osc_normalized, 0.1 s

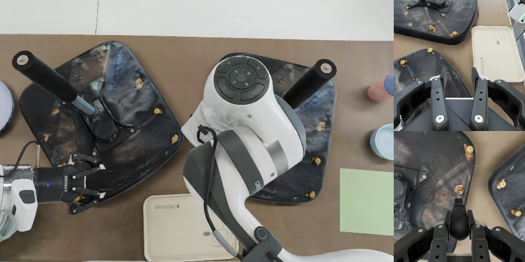R 561 -43 233, -1 0 -100, 0 100 0, 26. L 422 224 231, 5 -73 -68, -100 -7 0, 45. Camera 450 15 874, 15 -1 -99, 1 -100 1

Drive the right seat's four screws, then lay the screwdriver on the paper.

[0.002, 0.001, 0.003, 0.000, 0.000, 0.000, 1.00, 0.000, 0.000, 0.000, 0.000, 0.000, 0.000, -0.02]
